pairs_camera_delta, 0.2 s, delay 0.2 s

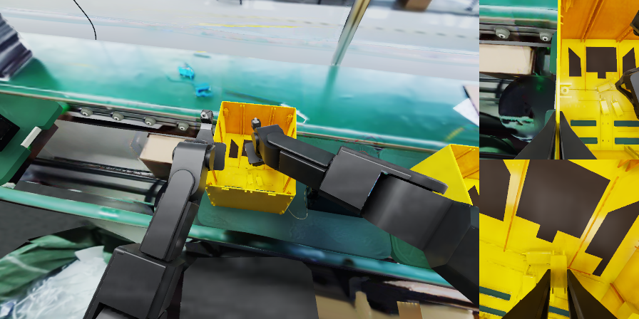R 69 6 706, -3 37 93, 97 -20 11, 16. L -78 -17 597, 8 -7 99, 99 11 -7, 3. Base. Camera 667, -1 -48 -88

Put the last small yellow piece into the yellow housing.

R: position x=+0 y=+3 z=+1 rotation rx=-0.3 ry=+0.0 rz=+0.1 grip=-5 | L: grip=-3
